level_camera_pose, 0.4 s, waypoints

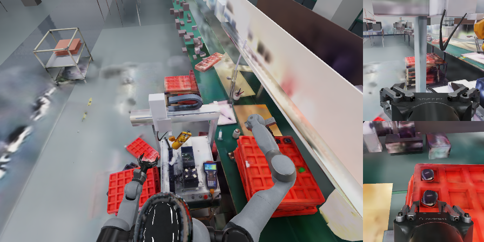R 628 1000 656, 70 72 1, 1 0 -100, 39. L -244 1091 610, 19 26 95, 98 0 -20, 102. Camera 1282, -2 76 64, 100 2 0
R657750414570572501501500400039 L439773402519526595598500480102

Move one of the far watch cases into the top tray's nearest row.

R660750414570572501501500400038
